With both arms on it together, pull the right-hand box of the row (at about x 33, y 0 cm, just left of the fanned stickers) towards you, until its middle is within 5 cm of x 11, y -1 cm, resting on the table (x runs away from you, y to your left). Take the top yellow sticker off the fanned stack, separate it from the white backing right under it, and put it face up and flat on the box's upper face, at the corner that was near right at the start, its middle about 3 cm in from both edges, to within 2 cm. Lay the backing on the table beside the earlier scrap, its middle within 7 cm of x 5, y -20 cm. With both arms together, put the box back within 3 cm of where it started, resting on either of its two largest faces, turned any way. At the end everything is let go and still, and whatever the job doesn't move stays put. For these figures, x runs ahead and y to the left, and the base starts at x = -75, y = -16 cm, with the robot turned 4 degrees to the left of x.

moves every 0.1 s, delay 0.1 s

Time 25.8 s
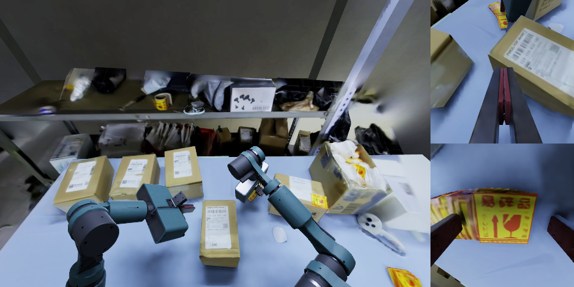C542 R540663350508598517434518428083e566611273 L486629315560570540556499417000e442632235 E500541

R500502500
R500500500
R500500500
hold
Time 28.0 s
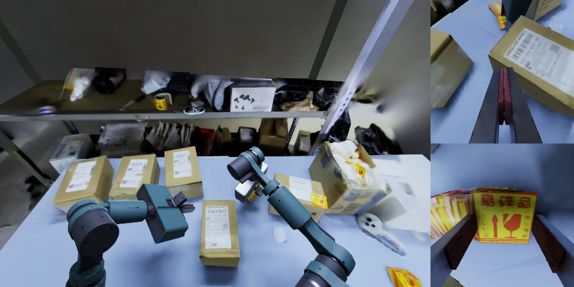C542 R540664349508598517434518427052e566611273 L486629315560570540556499417000e442632235 E500541

R500500500500500500506
hold
hold
hold
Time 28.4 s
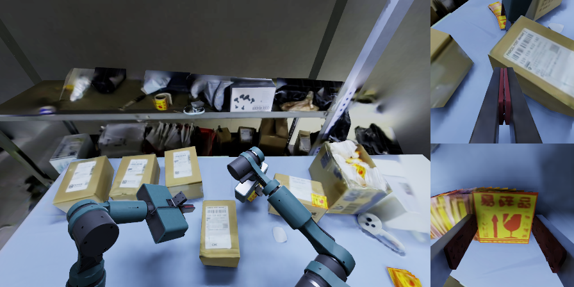C542 R540664349508598517434518427052e566611273 L486629315560570540556499417000e442632235 E500541

R500493500
R500486500
R498468495
R495452490
R490456482500494501500
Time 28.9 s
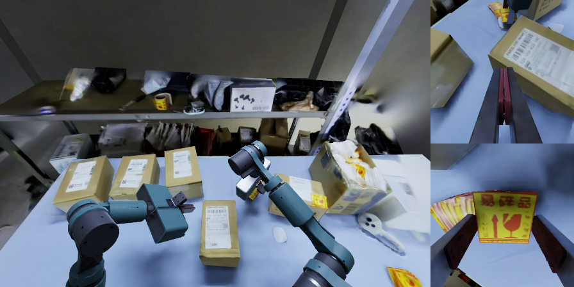C542 R540654347509598516433518428052e565610273 L486629315560570540556499417000e442632235 E500541

R488464474499489501500
R486470469498486501500
R485474466498484501500
R485475465498483501500
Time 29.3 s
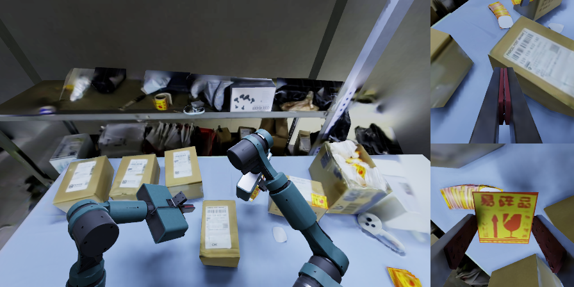C542 R534638336505599516447516417052e561609272 L486629315560570540556499417000e442632235 E500541

R484475465498483502500
R491487480499491501500
R497498495
hold
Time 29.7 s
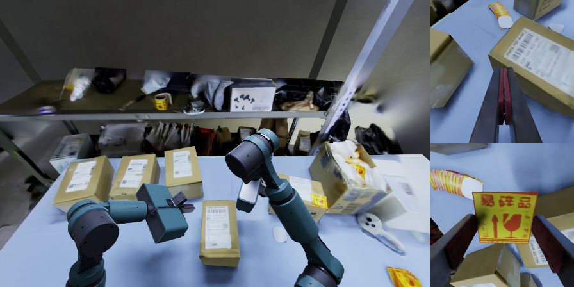C542 R529630325500599515463514408052e557609268 L486629315560570540556499417000e442632235 E500541

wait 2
R495501491499497500500e500502497
R483506468496490501500e500507489
R472510442493483501500e499513480
R470511427491478501500e499514475
